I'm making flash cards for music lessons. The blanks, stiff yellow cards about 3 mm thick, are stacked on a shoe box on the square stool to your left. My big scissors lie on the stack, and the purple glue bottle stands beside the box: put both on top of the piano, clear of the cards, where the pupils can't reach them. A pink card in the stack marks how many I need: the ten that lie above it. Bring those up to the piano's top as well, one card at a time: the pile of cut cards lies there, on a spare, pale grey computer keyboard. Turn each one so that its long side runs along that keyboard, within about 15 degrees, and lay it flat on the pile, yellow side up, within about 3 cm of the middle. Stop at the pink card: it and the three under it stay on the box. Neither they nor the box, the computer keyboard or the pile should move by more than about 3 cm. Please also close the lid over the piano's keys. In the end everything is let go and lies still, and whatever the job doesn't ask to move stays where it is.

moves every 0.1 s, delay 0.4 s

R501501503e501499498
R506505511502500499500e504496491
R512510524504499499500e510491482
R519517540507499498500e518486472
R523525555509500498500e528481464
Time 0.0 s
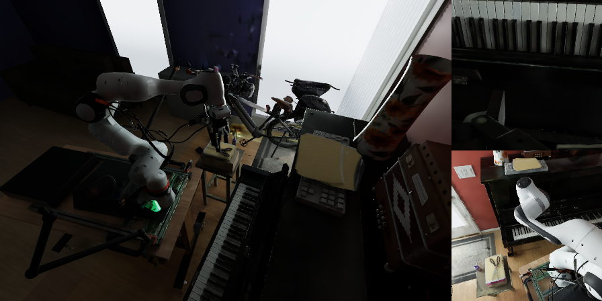C544 R496666421514595472540521589088e367611433

R525533570511500499500e540478459
R522541584511501500500e551477460
R517548595511501501500e562477466
R508554604510502503500e570480475
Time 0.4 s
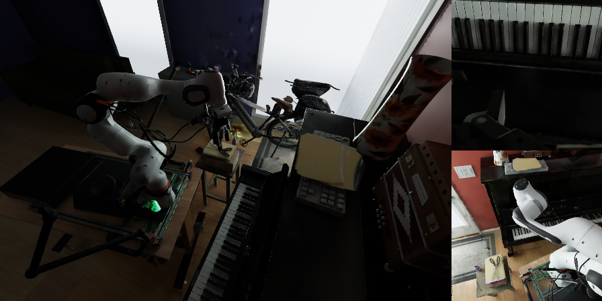C544 R499669429516596476538517591088e370609428

R498560610508502504500e575484488
R486564612507503504500e576488502
R476566610505503504500e573493516
R466566604503504504500e567498528
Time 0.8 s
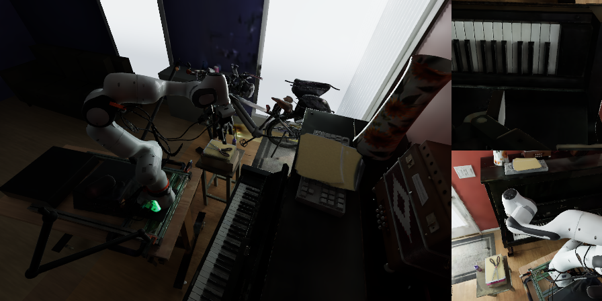C544 R503681455516598488538505592088e382603418

R459564595501504504500e558502537
R456561584500504503500e548505543
R457555571500504502500e538508544
R462547557499503501500e528508541
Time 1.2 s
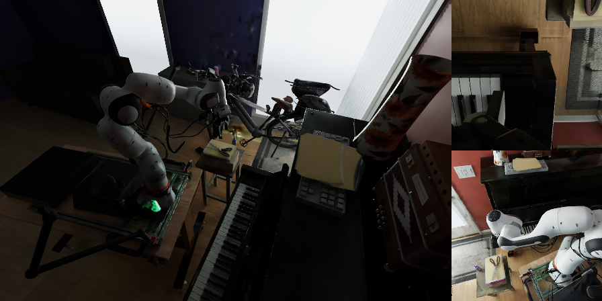C544 R495700489512599496538499592088e400600416

R471536542499503500500e519508534
R484523528499503499500e513506524
R496511517e508504515
R504502510
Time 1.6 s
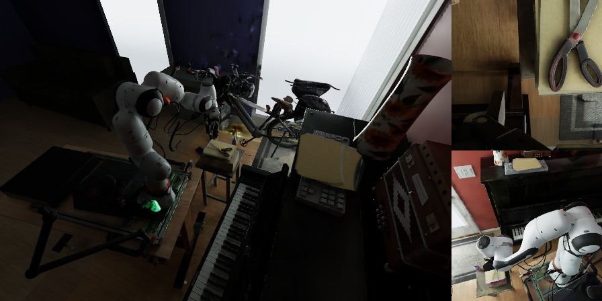C544 R478719514507600497540500592088e413601426

R507498506
R507497505
R506498504
R506498503
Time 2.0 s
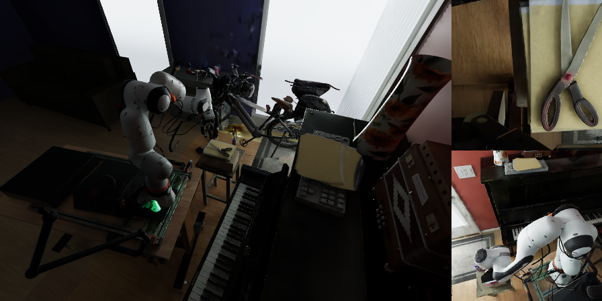C544 R471728522506600496542502591088e417602433

R505499503
R503500502
R502500501
hold
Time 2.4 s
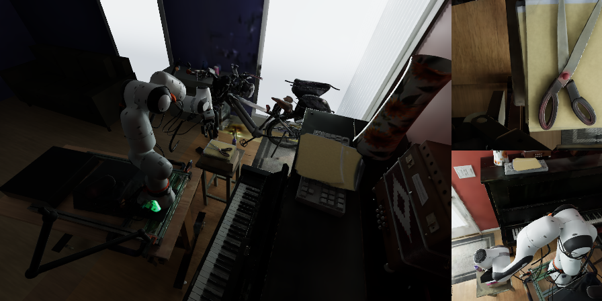C544 R471727522506600496542501591088e418602434

hold
hold
hold
R508511497497501493500
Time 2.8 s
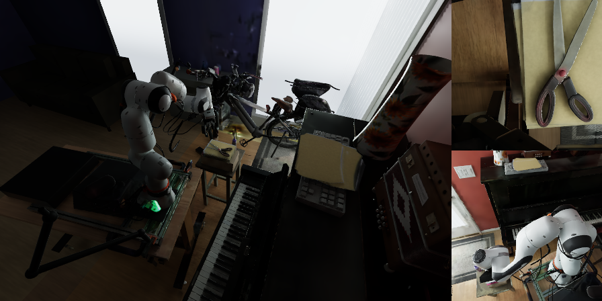C544 R472727523507600496543501590088e418603435

R516523496493501487500
R521533497491502482493
R521540500490502481493
R521542503490503480491
R522541504491503480500
R523540503490503480493
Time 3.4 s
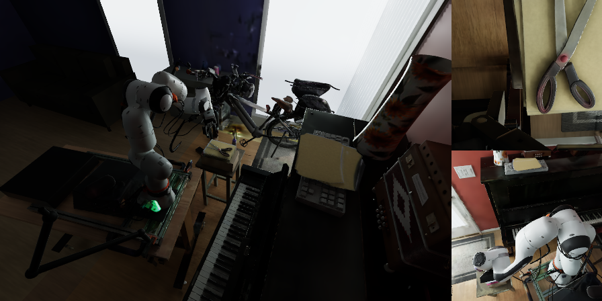C544 R476730521516598491544501590088e419603437

R525539501489503480500
R525536500488503480493
R524532501489503481500
R519526502491503484500
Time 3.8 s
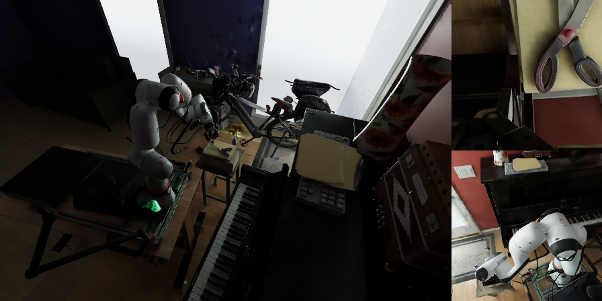C544 R483742520537591481546500589078e425608446

R512522503494502490500
R507518502496501494500
R504515501497500497500
R503510500
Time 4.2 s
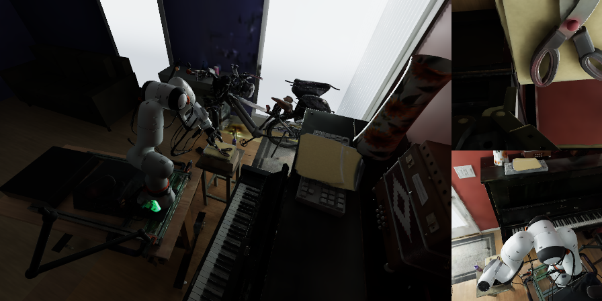C544 R490753519553580471549500587070e429615458

R501508500
R500507500
R499508500
R499506499
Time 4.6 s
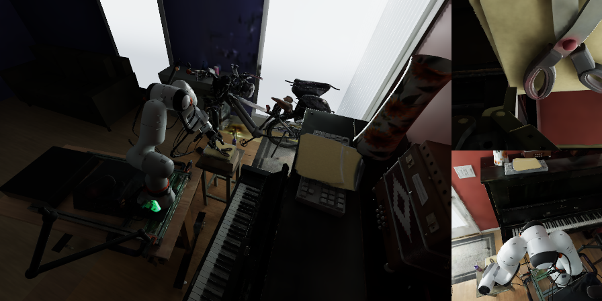C544 R492759520557575467550500587070e431621465

R499506500
R499506500
R498504500
R498503500
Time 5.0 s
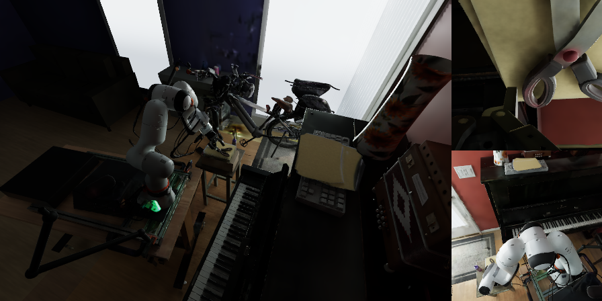C544 R493762520557575467550500587070e431623467

R498502500
hold
hold
hold
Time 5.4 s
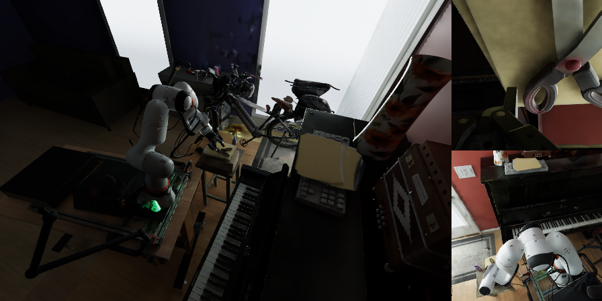C544 R493764520557575466550500586070e432624468

hold
hold
R502505500500500500486
R504510500500500501486
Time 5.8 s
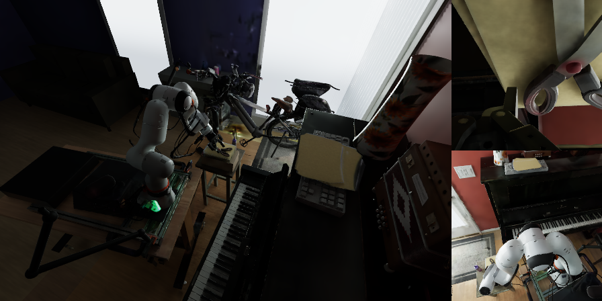C544 R493764520558574466550500586070e432624468

R504510500500500501479
R503508502501500501489
R502505503501500500484
R501505500501500501492
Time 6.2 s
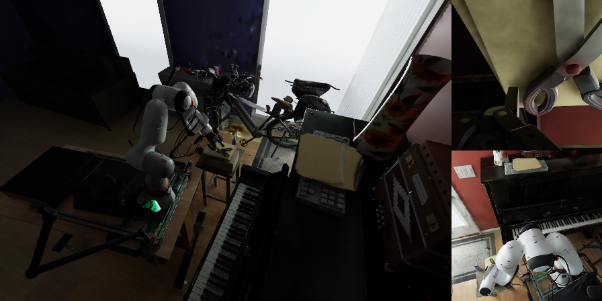C544 R493764520558574466550501587064e431624469

R500506499501500501486
R499507498500500501493
R499506497500500501483
R498507496500501501489
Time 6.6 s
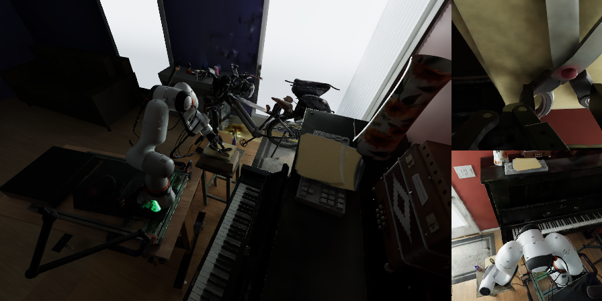C544 R494765521559574466550500587044e431625470

R498507496500501501490
R498508496
R497508497
R497508497
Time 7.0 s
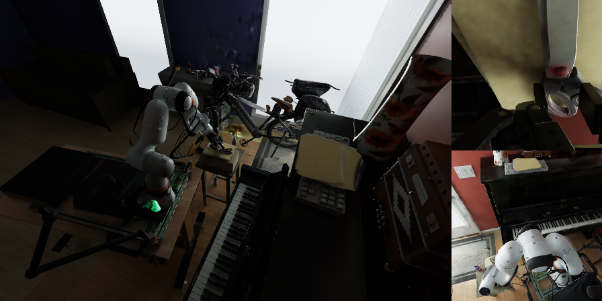C544 R494765521559574467549500587029e431625470

R497508497
R497508497
R497508497
R497508497
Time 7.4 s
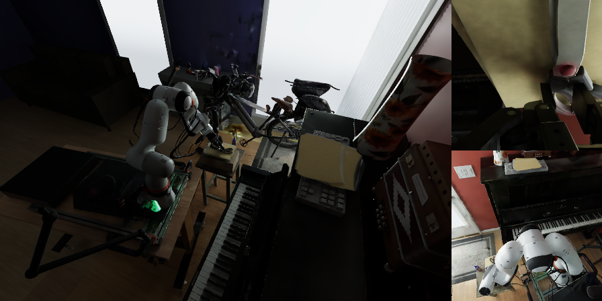C544 R494765521559574467550500587022e431625470

R497508497
R497508497500500502478
R497507497500500502478
R497503497500500502480
R497498498500500502485
R497485498500500502485
R497472498500500502486
R497454498
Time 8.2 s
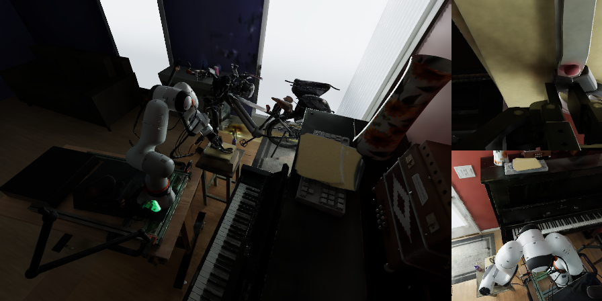C544 R494765521559573467550500587015e431625469

R497437497
R497423495
R496416492
R493434490
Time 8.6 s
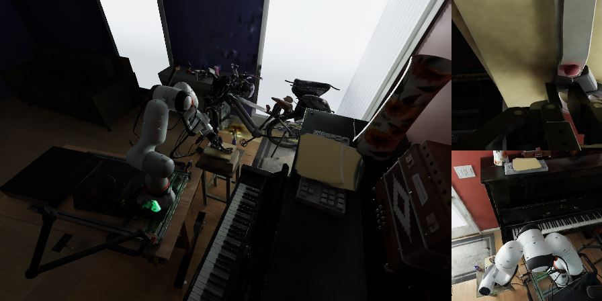C544 R494764521559574467550499587015e431624469

R491455489
R491474488497500502490
R492484489497501502490
R494487493
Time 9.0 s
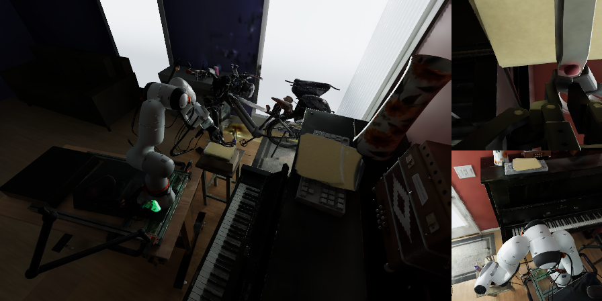C544 R496748523559574468550498587015e428618462

R498489497
R500492499
R501496500
hold
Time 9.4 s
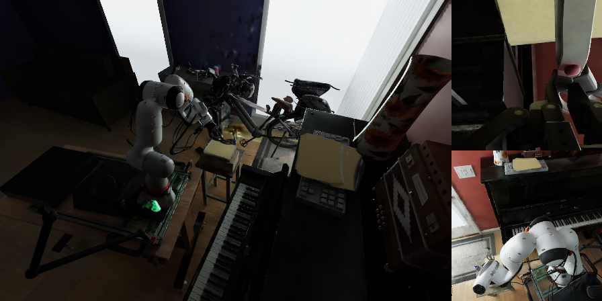C544 R494741521558574467550500587015e426614457

hold
R500502501
R500502501
R500502501
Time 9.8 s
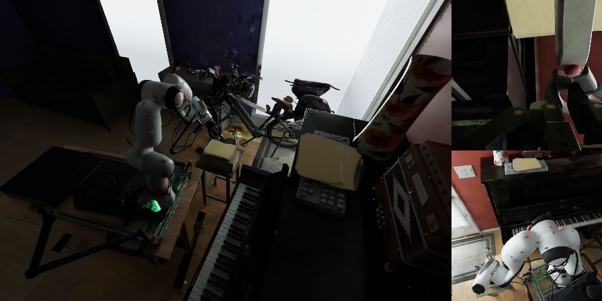C544 R494739520557575466550501587015e425612455

R500502501
R500502501
R500502501
R500502501
R500502501
R500517502
R500531502
R501538502
R502545505
R505546507502499498490
R508537509502498497490
R510533510503498497490
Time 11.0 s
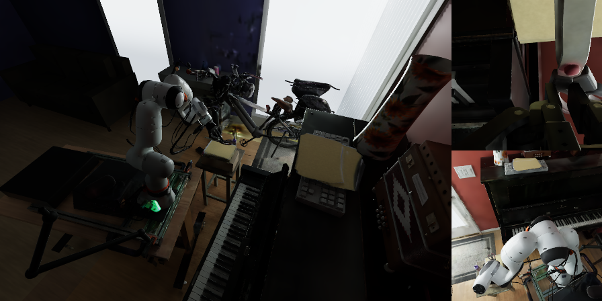C544 R493742519556575465551503586015e426614457

R511529511503498497490
R510523511503498498490
R509519511503498498490
R509517511503498498490
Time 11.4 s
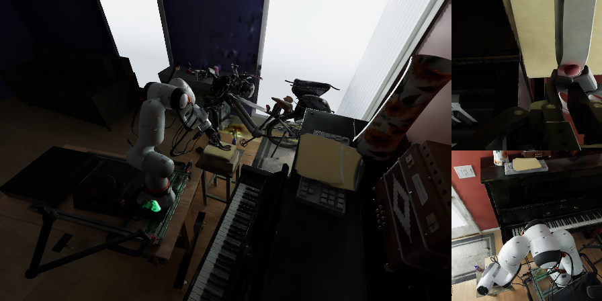C544 R491755517556575464551504586015e429618463

R509513510503498497490
R509511510503498497490
R508507509503498497525
R508505510503498498525
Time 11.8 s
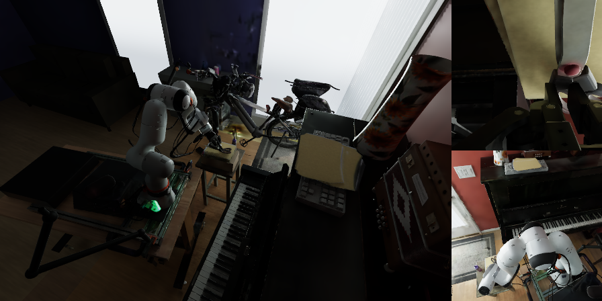C544 R491761518556575464551504586015e430622466

R508504509503498498525
R507504509503498498517
R507504508502498498508
R507504508502498498500
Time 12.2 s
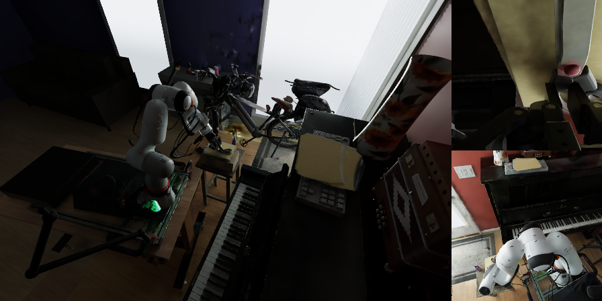C544 R492764518556575464551503586019e431623468

R506504507
R503503505
R501502503
hold
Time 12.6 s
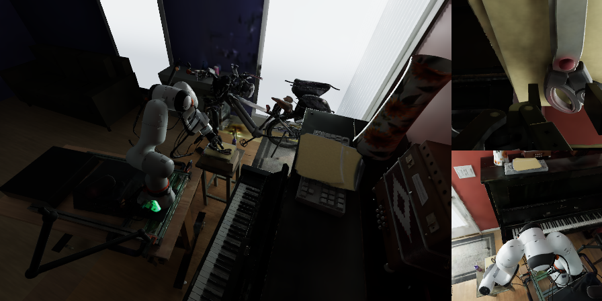C544 R493764519557575465550502586040e431624468

hold
hold
R501499501500496500522
R503499503500492500522
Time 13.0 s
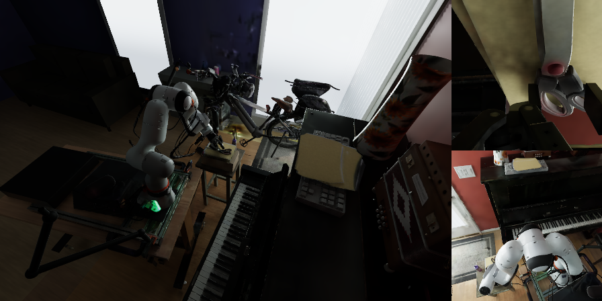C544 R494765520558574466550501587040e431625469

R503500503500487501520
R502502501500484501511
R500503498499487501500
R498504495499491502500
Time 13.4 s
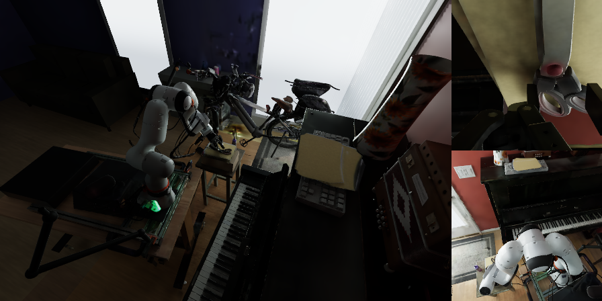C544 R494765521559574468548500588046e431625469

R496505494499495502500
R496506494499497502500
R496506493500498502500
R496506493500498503500
